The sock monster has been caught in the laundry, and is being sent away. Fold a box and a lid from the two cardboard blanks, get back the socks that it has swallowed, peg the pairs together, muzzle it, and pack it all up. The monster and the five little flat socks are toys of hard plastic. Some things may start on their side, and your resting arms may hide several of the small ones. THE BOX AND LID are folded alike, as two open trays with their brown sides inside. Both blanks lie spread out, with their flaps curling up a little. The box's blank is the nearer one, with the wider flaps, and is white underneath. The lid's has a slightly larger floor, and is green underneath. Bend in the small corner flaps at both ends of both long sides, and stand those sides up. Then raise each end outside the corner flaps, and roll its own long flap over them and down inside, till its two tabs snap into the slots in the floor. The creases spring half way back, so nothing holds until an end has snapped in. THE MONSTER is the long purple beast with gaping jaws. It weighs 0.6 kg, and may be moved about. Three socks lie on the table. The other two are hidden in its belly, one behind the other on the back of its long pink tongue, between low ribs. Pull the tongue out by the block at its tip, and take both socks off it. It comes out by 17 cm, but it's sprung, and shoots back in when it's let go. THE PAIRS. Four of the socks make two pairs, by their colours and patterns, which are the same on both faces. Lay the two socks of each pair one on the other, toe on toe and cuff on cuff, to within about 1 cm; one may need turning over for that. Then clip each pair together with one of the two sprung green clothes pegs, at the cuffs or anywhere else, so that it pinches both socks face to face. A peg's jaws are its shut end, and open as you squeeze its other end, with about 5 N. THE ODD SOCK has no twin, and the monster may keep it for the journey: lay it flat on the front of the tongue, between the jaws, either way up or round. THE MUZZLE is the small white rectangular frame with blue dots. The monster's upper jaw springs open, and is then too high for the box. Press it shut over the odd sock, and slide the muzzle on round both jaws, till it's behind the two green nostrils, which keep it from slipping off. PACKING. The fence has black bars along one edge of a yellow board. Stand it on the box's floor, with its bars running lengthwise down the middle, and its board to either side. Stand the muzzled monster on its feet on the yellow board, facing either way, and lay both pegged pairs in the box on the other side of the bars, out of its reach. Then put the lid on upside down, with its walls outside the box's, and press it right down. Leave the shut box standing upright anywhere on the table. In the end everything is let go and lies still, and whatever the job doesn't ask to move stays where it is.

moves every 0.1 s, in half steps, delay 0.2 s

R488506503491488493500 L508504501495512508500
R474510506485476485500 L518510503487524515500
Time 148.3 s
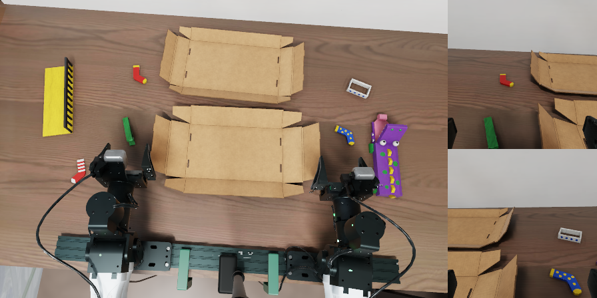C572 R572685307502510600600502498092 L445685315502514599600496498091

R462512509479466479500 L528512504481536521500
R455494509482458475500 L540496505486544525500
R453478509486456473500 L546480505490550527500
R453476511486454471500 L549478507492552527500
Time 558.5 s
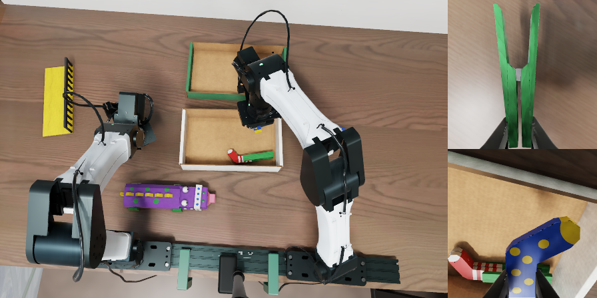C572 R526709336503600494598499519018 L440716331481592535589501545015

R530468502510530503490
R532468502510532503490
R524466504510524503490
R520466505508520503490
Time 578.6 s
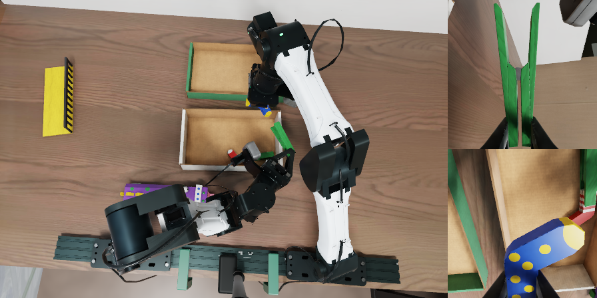C572 R521692345483598495492494400018 L544691313560515578520402504015

R488480499504498506490 L498508500
R488480499502498506490 L498508500
R488482499502498506490 L498508500
R488480501504498506490 L498510498
R490484499504498504490 L496510498
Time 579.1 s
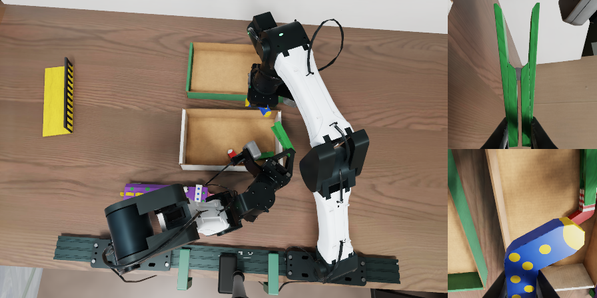C572 R521691345483598495492494400018 L544691313561515578520402504015

R490484499504498504490 L496510498
R490484497 L496512498
R490484497 L496512498
R490484497 L496512498
R490484497 L496512498
R490484497 L496512498
R492484497 L496510500
R490484497 L496508500
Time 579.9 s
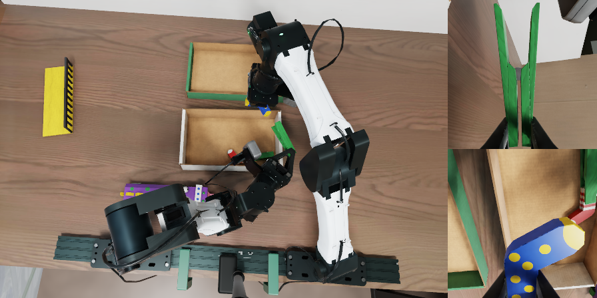C572 R521691345482598495492494400018 L544691313561515578520402503015

R490484497 L498506500
R490484497 L498506500
R490484497 L498506500
R490484497 L498506500
R492484497 L500504500
R492484497 L500504500
R490484497 L500504500
R490484497 L500504500
R490484497 L500504500
R490484497 L500504500
R490484497 L500504500
R492484499 L500504500
R494484498
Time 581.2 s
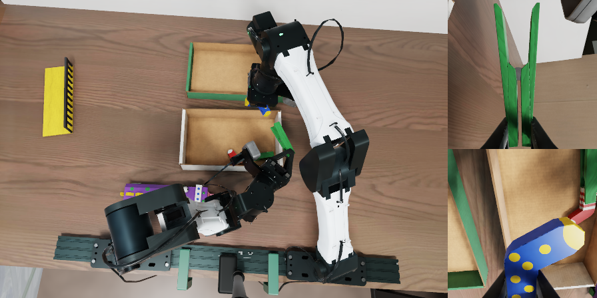C572 R521691345482598495493494400018 L544691313561515578521402503015

R494484498
R494484498
R494484498
R494484498
R494484498
R492484499
R494484500
R494484498
R494484498
R492484499
R494484498
R494484498
R494484498
R494484498
R494484498
R494484498
R494484498
R494484498
R494484498
R494484498
R494484498
R494484498
R494484498
R494484498
R494484498 L496500506
R494484498 L493502515
R494484498 L493502513
R494484498 L493502513
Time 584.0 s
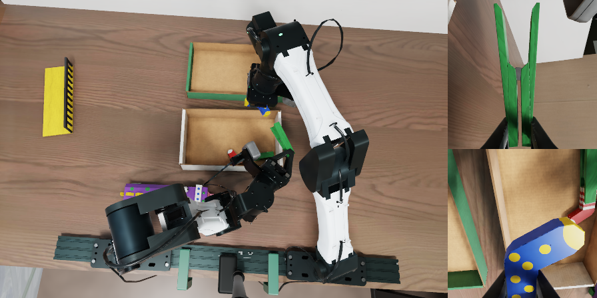C572 R521691345482598495493494400018 L544692313561516578521402503015

R494484498 L493500513
R494484498 L493500513
R494484498 L491502513
R494484498 L491502513
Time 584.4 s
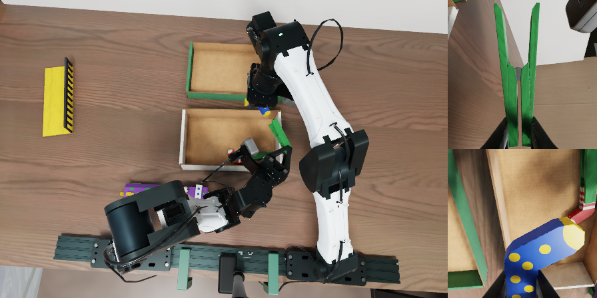C572 R521691345482598495493494400018 L542692315560516578521402504015

R494484498 L491502513
R494484498 L495500508
R494484498
R494484498
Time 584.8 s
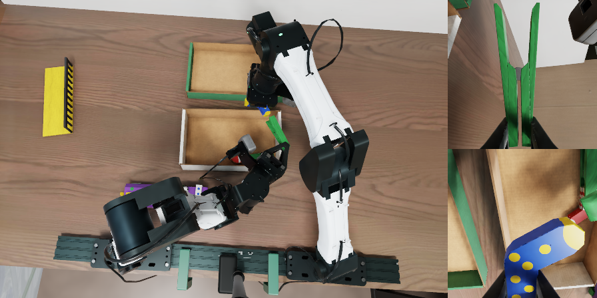C572 R521691345482598495493494400018 L541693318560517578521402505015

R494484498
R494484498
R494484498
R494484498
